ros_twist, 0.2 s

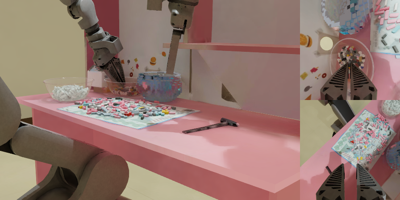R 469 -248 152, -9 14 -99, 71 71 4, 44. L 629 188 46, 51 -3 -86, -86 -12 -50, 6. Camera -276 -986 258, 66 73 -19, 74 -67 0

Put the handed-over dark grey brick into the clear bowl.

right_twist: {linear: {x: -0.006, y: -0.069, z: 0.000}, angular: {x: -0.29, y: -0.12, z: 0.23}}
right_gripper: {position: 0.046}
left_twist: {linear: {x: 0.000, y: 0.000, z: 0.000}, angular: {x: 0.00, y: 0.00, z: 0.00}}
left_gripper: {position: 0.019}
